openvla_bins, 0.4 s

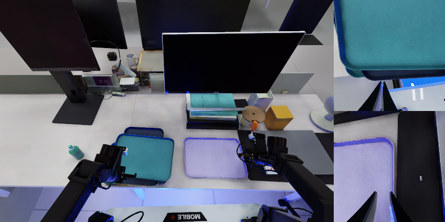R 378 210 807, -20 12 97, 97 16 18, 18. L -194 261 695, 6 36 93, 99 9 -10, 0. Camera 826, -2 -62 -78

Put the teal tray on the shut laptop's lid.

62 118 106 137 135 134 54 128 128 128 128 128 128 0
